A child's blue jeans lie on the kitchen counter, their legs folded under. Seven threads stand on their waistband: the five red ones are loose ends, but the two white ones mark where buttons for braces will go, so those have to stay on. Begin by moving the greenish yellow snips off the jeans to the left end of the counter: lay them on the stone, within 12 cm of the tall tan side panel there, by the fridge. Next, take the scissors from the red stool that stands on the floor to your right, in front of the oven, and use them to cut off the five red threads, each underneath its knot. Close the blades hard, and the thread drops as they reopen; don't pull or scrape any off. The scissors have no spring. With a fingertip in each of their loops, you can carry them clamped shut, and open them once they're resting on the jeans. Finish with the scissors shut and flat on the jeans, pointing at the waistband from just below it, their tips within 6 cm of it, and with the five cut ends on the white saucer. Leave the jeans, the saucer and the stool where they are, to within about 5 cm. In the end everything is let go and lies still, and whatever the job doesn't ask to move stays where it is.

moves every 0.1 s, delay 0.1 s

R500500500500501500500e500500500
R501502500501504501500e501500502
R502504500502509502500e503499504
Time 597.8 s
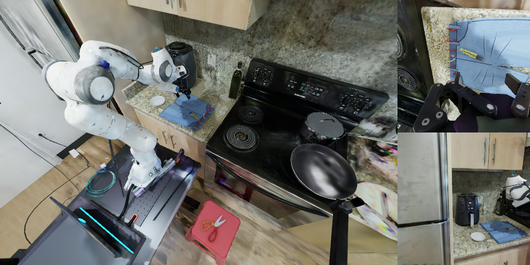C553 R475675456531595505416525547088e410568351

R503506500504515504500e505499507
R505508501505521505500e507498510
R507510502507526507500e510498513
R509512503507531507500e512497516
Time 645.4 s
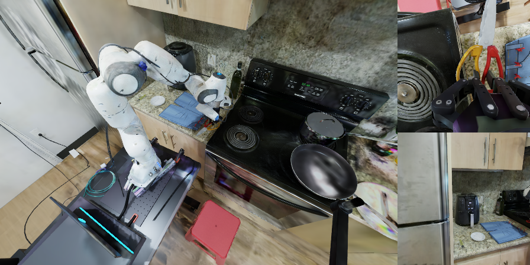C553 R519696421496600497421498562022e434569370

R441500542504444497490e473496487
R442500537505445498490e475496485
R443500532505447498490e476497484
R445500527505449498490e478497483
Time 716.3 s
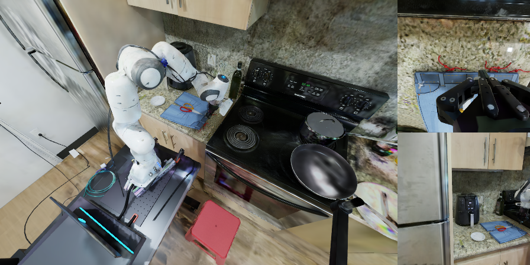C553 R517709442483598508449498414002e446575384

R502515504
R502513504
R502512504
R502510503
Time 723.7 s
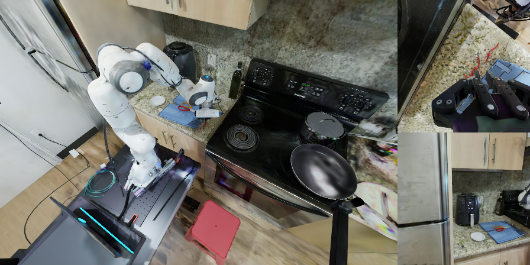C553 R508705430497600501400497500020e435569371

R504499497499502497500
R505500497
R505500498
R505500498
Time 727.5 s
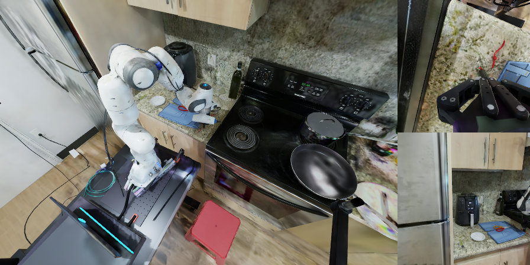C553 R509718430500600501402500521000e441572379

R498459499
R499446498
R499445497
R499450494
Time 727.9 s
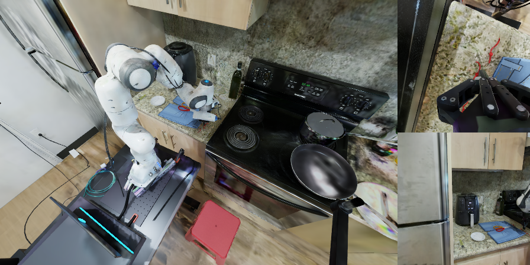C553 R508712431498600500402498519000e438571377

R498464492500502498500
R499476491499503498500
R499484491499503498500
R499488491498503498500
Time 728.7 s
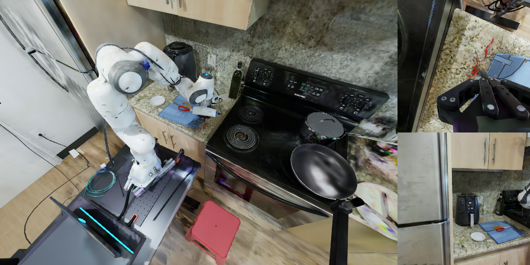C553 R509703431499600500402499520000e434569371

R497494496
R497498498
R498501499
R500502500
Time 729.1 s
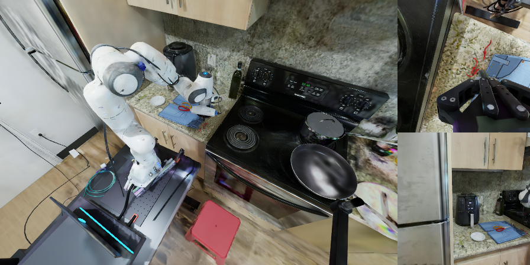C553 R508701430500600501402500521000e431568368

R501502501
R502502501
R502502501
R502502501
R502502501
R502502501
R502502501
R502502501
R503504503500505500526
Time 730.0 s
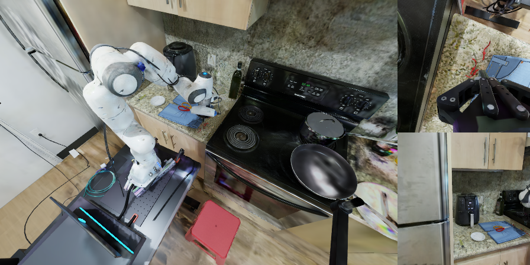C553 R508701429500600500402500521000e431568368

R505506506500511500526
R506509509500517500523
R508510511500521500513
R508511514500523500500
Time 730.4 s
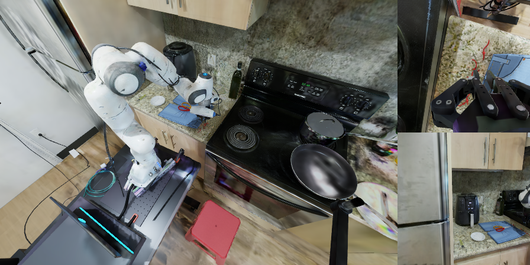C553 R508702430500600500405500532025e432568369

R508511515500524500500
R507512516501525500500
R506512515501526500500
R505518514501519500500
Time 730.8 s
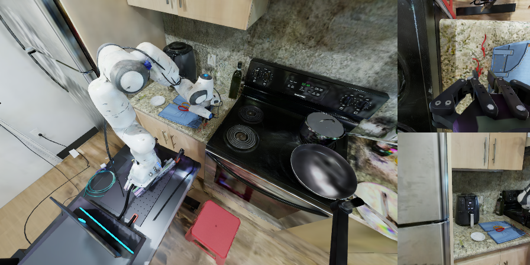C553 R509705431500600499416501554026e435569373

R504522512501512501500
R503524511501506501500
R503522511501503501500
R503516510
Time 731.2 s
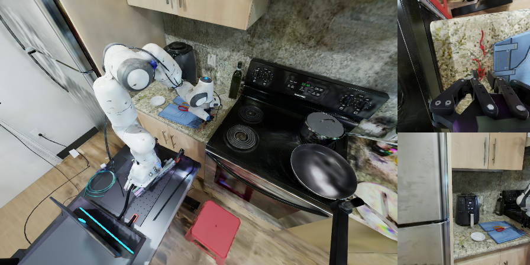C553 R510711432500600499422501563026e438571377

R503512510
R502510510
R502510509
R501510509
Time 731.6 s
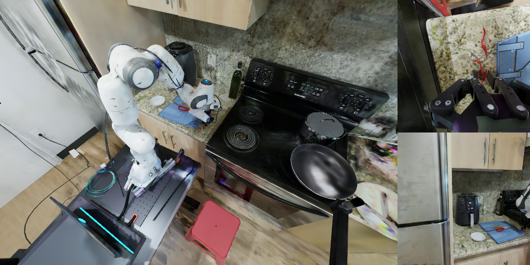C553 R510715433500600498423501564026e441572380

R501511508
R501510508
R501507508
R501504508
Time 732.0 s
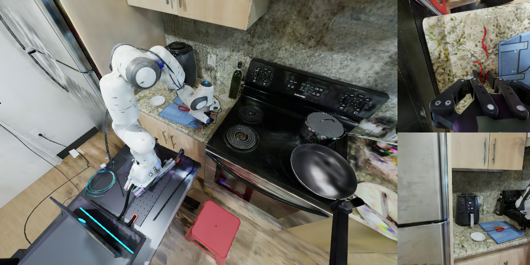C553 R510718433500600498423501564026e442573382

R501502508
R502500508
R502500507
R502501504
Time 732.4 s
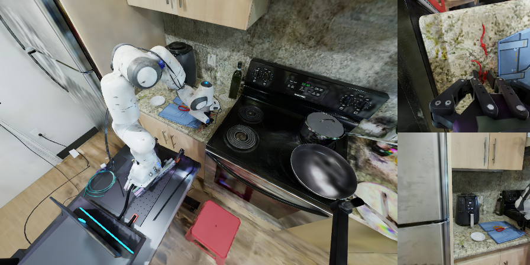C553 R510718434500600499424500565026e443573382

hold
hold
hold
hold
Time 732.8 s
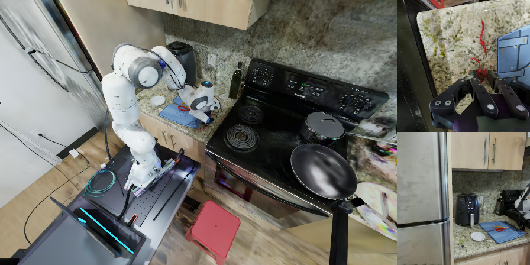C553 R511719435500600500423500564026e443573383

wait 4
R498499499
R498500498
R498500498
R498500498
R498500498
R498500498
R498500498500501500474
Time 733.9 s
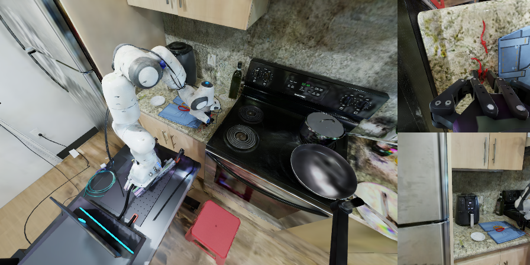C553 R511719435500600500423500564026e443573383

R498500498500501500474
R498500498500501500477
R498499499500500500487
R498499499500500500487
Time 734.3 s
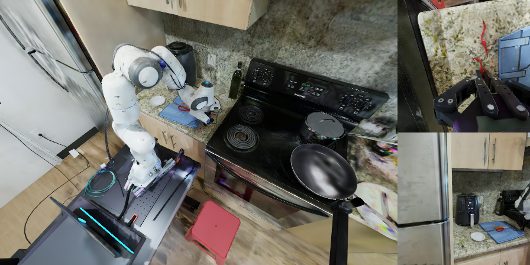C553 R511719435500600500423500564013e443573383

R498499499500500500487
R498499499
R498499499
R498499499
R498499499
R498485499
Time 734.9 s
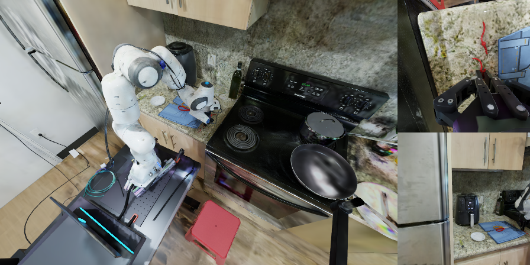C553 R511719435500600500423500564013e443573383

R499470500
R499456500
R499446499
R500450498
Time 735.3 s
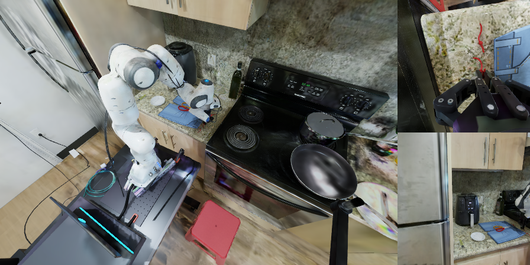C553 R510713435500600501423499564013e440572379

R502458497
R503473496
R504485496497502500490
R505493496497502500490
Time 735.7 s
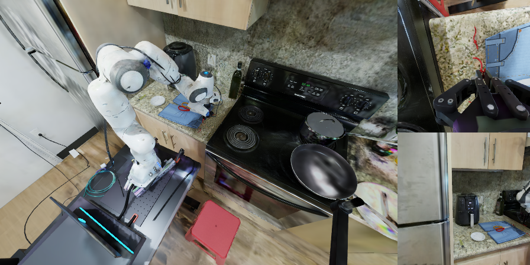C553 R509702436500600503422498563013e434569372

R505497496497502500490
R505497496497502500490
R505497496497502500490
R505497498
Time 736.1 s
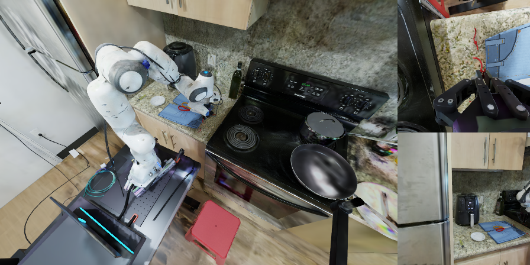C553 R509701435500600502423499564013e434569372

R504497500
R503498501
R502499502
hold
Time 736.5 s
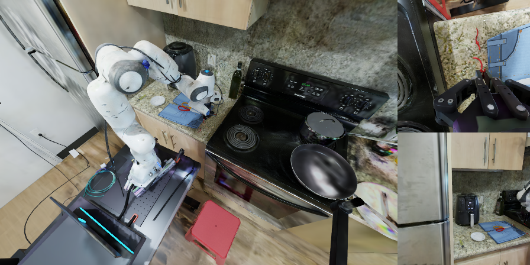C553 R510700434500600500424500565013e434569371

R500502502
R499502501
R499502501
R500502501
R500502500
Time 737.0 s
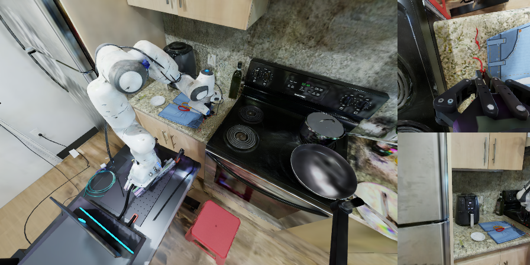C553 R510700435500600500424500564013e434569372

hold
hold
hold
hold
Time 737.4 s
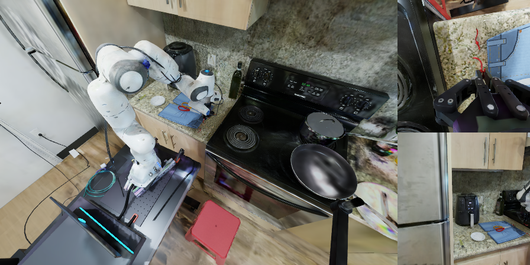C553 R510701434500600500424500565013e434569372

hold
R489500510
R476500518500499500490
R471500521
R464500524500498500490
R460500523
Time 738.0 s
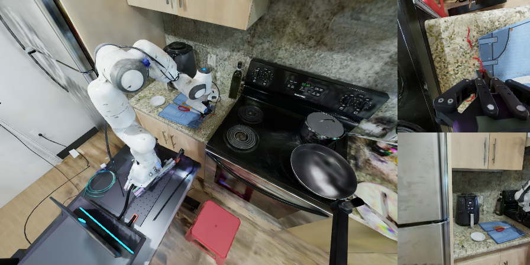C553 R505701440500600500423500564013e433569373

R458499521
R456498521501498500490
R456497521
R456496520
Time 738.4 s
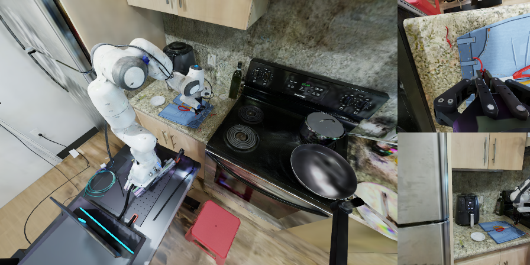C553 R494702448499600499422500562013e432569374

R456496520501499499490
R455496520501498499490
R457496520
R457496520
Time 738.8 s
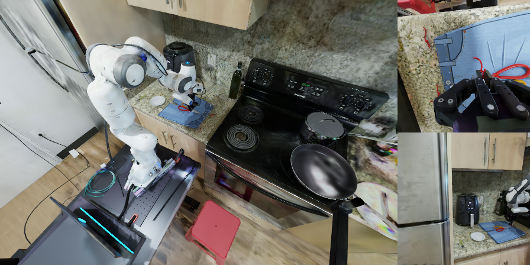C553 R482702457499600499421500561013e429569375

R458496520502499500490
R459496520
R459496521502499500490
R459496524
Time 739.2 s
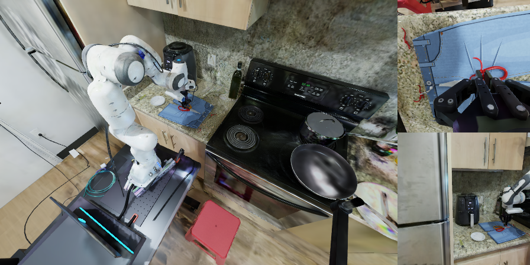C553 R470702464500600499419501559013e427569376

R460497525502499500490
R460497527
R460499528501499501490
R461501528
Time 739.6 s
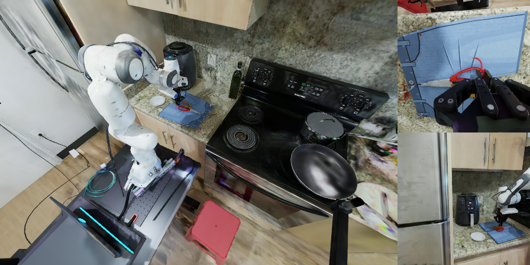C553 R457700471501600500418501558013e426569378

R461502528500499501490
R461502528
R462502528500498501490
R462502528
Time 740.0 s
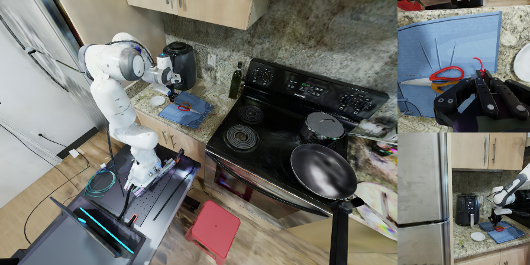C553 R445700479500600501418500557013e425570381

R462502527
R462502527499499500490
R462502527498498500490
R461501527
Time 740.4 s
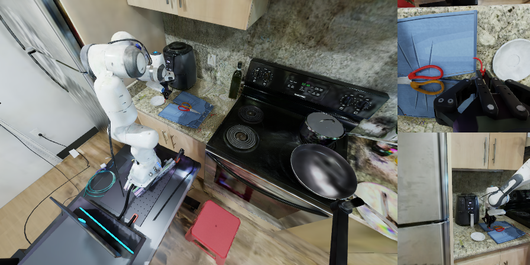C553 R434700487500600502417499555013e424571386

R462501527
R462504528499498501490
R462507528
R464510526
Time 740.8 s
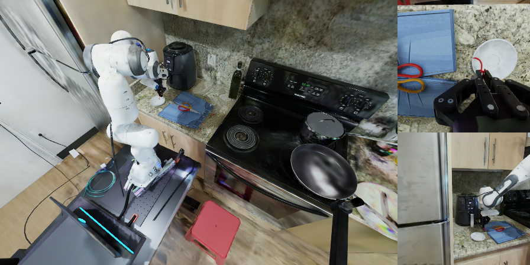C553 R422700495500600502416499553013e424573393

R473523520
R481535514
R489538509
R494535508
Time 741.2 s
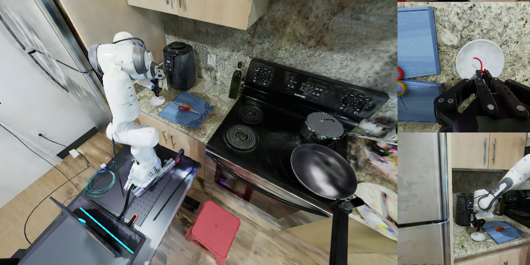C553 R414707500500600500415500553013e424577400

R497530507
R498518506
R499509505
R498502505501499500514
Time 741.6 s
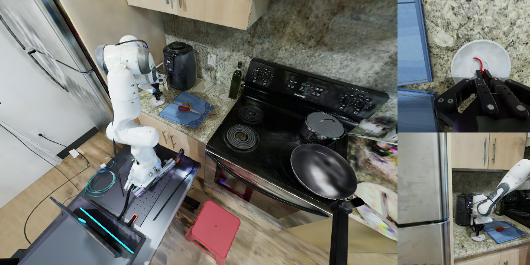C553 R413715501500600499415500553013e425580406

R498499505502499500512
R499499503501499500512
hold
hold
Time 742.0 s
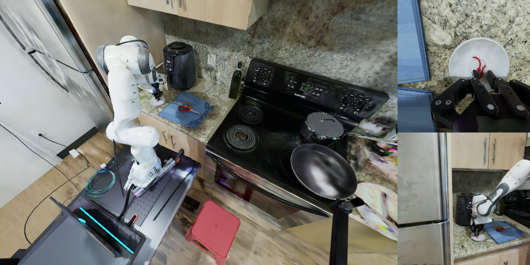C553 R412715502500600500415500552025e425580406

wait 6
R500479500
R500458500
R500452499
R499453494
R497466491
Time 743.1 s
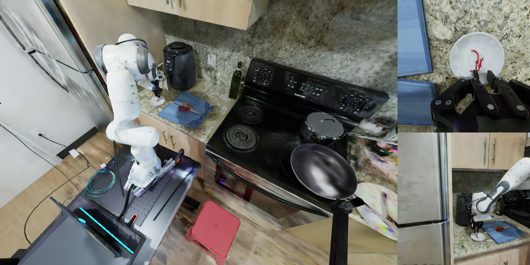C553 R414708504501600502415500553024e424579404

R495480489
R495490489497499502500
R495494489497499502500
R495495489497499502500
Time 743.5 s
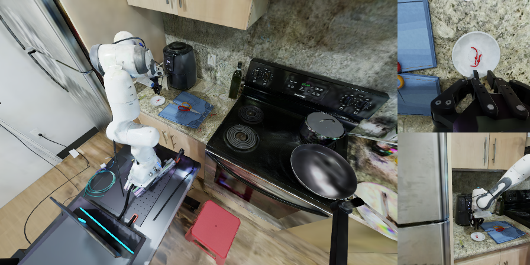C553 R414703504502600502415500553024e423577401

R495495490497499502500
R496494491
R498494494
R500496496
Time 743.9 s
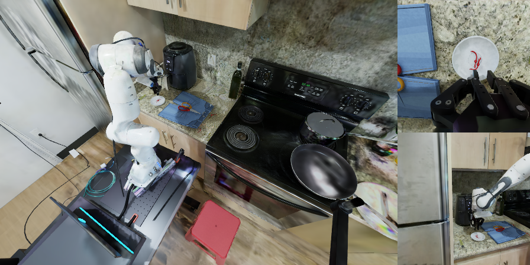C553 R412703503500600500415500552024e423577400

R501498497
R501501498
R501502499
hold
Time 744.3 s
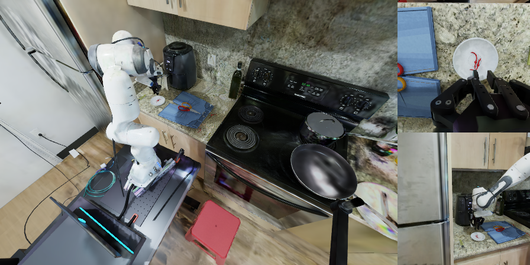C553 R412701502500600500415500552024e423576399

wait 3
R504500500e501500499
R517500497e503498496
R537500492501499500500e507496492
R559500484500498499500e510494486
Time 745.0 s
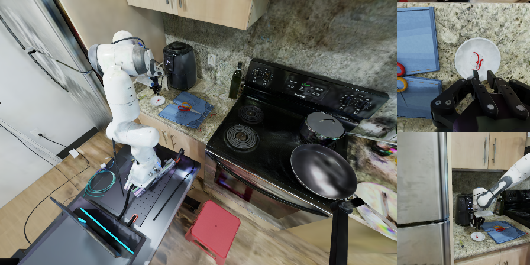C553 R415702501500600499415501552024e424576399

R578499475501497499500e512492480
R592499465501497499500e512490474
R601499453501496499500e511488469
R604498441501496499500e509488465
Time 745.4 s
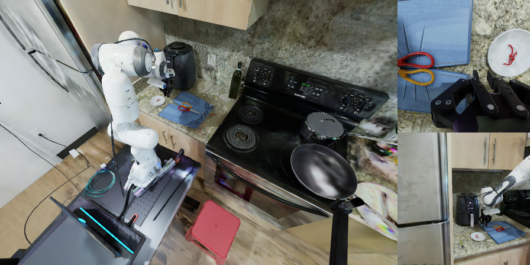C553 R439702494501600497413502550024e428574394

R602498430502495499500e506487461
R596498421502495499500e502488459
R588498414502495499500e497488459
R577498410503495499500e493490459
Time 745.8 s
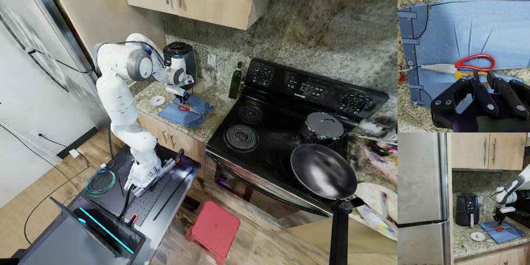C553 R472703472500600496411502546024e431571384

R565499410503495499500e489491461
R552499413503496500500e487492463
R541499419504496500500e485494467
R531499429504496499500e484495471
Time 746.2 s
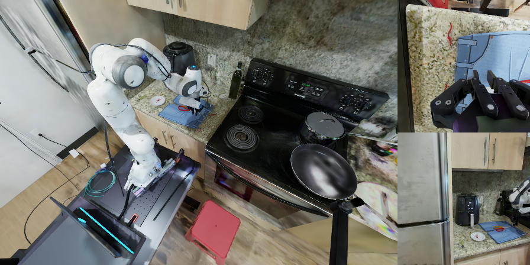C553 R493704444499600496409501542024e430569374

R523499441504497498500e484496476
R515499455504497498500e486497481
R509498472503498498500e489498487
R505497487503499498500e492499492
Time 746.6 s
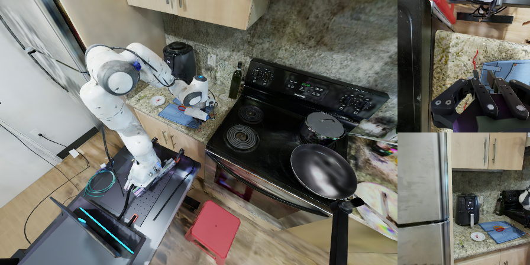C553 R500705425498600498408499540024e427568368

R504497497502499498500
R504497502502499498500
R505497503502500498500
R505497503502500498500
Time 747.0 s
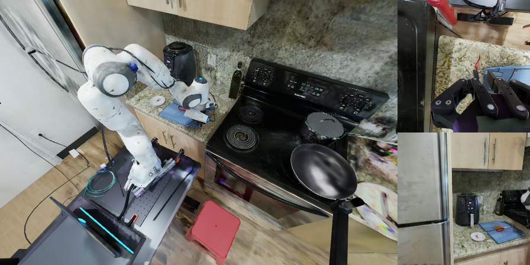C553 R500704422498600499408499539024e426567366

R505497503502500498500
R504498503
R503499501
hold
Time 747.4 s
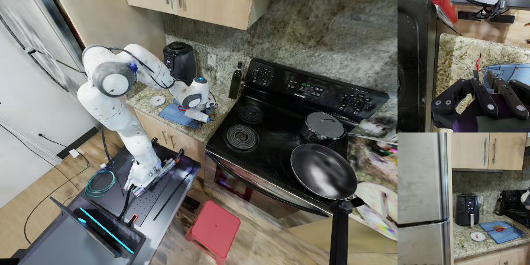C553 R501704423499600500408499539024e426567366

hold
hold
hold
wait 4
R500515501
